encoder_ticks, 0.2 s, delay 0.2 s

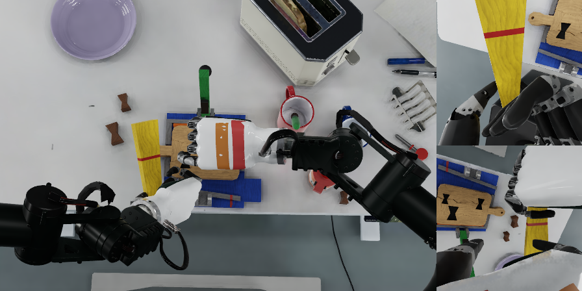R joints 75 -36 15 87 -123 -13 35, 374 2 296, 0 45 -89, -27 86 43, 55, tips -52 96 198, -57 168 213, -54 106 159, -75 108 152, -95 111 146. L joints -99 28 9 -120 129 -39 -7, 310 83 216, 11 43 -90, 20 -89 -41, 27, tips 34 111 188, 39 172 196, 42 129 142, 58 138 132, 77 145 123. Camera 166 -37 1260, 22 1 -97, 3 -100 0
2897,1638,2217,3037,649,1897,2441,55,-52,96,198,-57,168,213,-54,106,159,-75,108,152,-95,111,146,920,2365,2155,683,3518,1599,1969,27,34,111,188,39,172,196,42,129,142,58,138,132,77,145,123

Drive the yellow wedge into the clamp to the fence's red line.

2969,1671,2165,3002,653,1856,2458,61,-52,97,198,-57,168,213,-54,106,159,-75,108,152,-95,111,146,853,2325,2147,684,3522,1626,1889,0,34,111,188,39,172,196,42,129,142,58,138,132,77,145,123
